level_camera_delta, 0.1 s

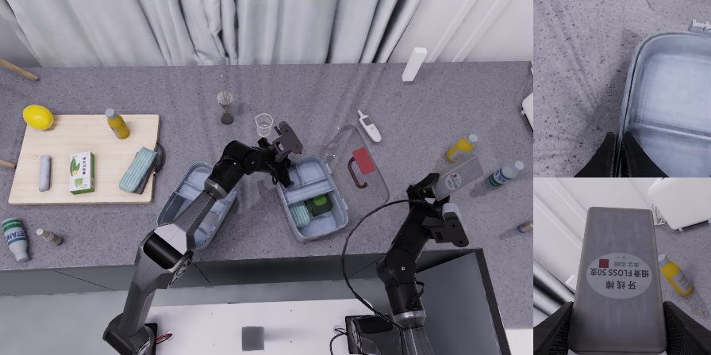R 402 762 296, 56 11 82, 58 65 -49, 57. L 92 924 422, 52 80 29, 48 0 -88, 5. Camera 1013, 3 92 38, 100 -4 0

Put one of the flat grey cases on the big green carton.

R436469523496460459459 L500500500500500500495
